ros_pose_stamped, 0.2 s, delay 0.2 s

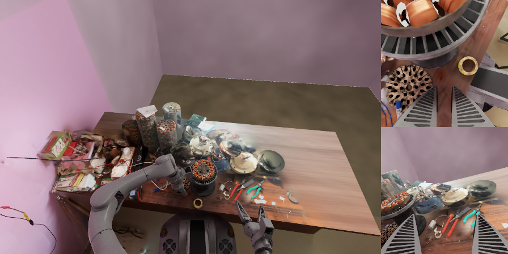R 367 -263 200, 94 0 -35, -10 -96 -26, 119. L 502 70 77, 4 -21 -98, -94 -33 4, 29. Camera -44 8 1221, 68 2 -73, 0 -100 -2
right_pose: {position: {x: 0.3665, y: -0.2633, z: 0.2000}, orientation: {x: -0.812, y: 0.116, z: -0.566, w: 0.080}}
right_gripper: {position: 0.1188}
left_pose: {position: {x: 0.5020, y: 0.0704, z: 0.0771}, orientation: {x: 0.811, y: -0.574, z: 0.078, w: 0.077}}
left_gripper: {position: 0.0289}

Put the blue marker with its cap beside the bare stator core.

right_gripper: {position: 0.1187}
left_pose: {position: {x: 0.5452, y: 0.1021, z: 0.0932}, orientation: {x: 0.833, y: -0.551, z: 0.044, w: 0.037}}
left_gripper: {position: 0.0293}
